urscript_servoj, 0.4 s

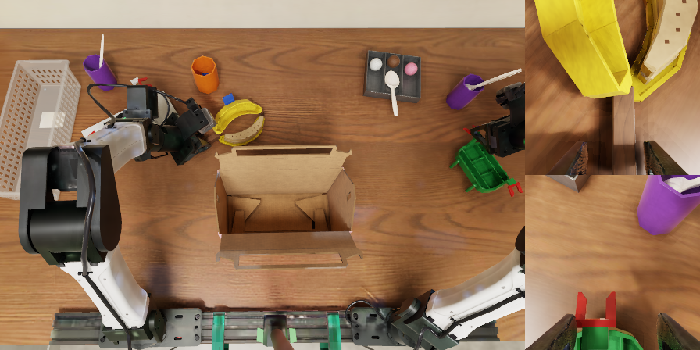R joints -37 114 85 -38 -30 -54, 407 -467 99, 55 19 -82, 36 -93 2, 49. L joints 1 117 65 -17 35 55, 416 172 17, 32 -56 -77, -86 -51 1, 35. Camera 61 33 788, 33 -1 -94, 0 -100 1
servoj([-0.6514, 1.9972, 1.4750, -0.6664, -0.5158, -0.9383]) # right
rq_move(120) # right
servoj([0.0181, 2.0388, 1.1398, -0.2904, 0.6073, 0.9529]) # left
rq_move(159) # left

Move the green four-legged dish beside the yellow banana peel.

servoj([-0.6377, 2.0056, 1.4347, -0.6509, -0.5078, -0.9207]) # right
rq_move(118) # right
rq_move(155) # left
